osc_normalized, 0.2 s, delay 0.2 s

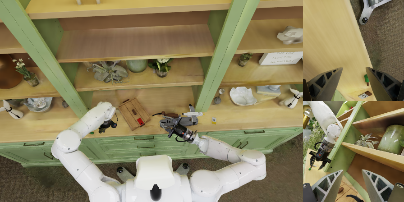R 428 -77 234, 52 82 24, 69 -57 45, 38. L 479 335 78, 8 25 -96, -92 40 3, 43. Camera -85 4 1265, 54 -2 -84, -7 -100 -2

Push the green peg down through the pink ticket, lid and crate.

[0.000, 0.000, 0.000, 0.000, 0.000, 0.000, 0.13, -0.012, 0.098, -0.017, 0.026, -0.011, 0.057, -0.03]
